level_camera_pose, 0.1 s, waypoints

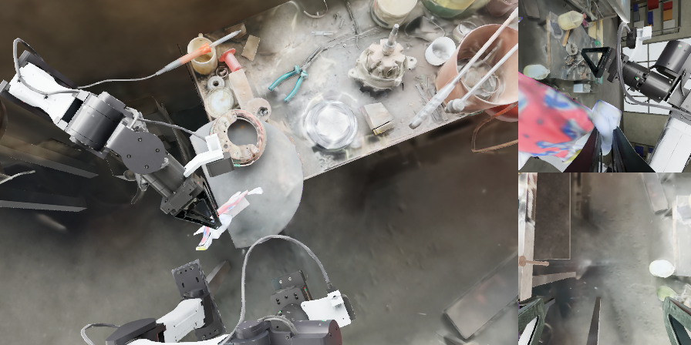R 105 773 -157, 46 87 18, 38 -1 -92, 98. L -76 654 2, 65 40 -64, 16 -90 -40, 12. Camera 1084, 0 99 13, 100 0 0
R526693211546587518538499408098 L481663250565540436516410460012

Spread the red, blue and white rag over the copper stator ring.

L471657265588530463527405488000
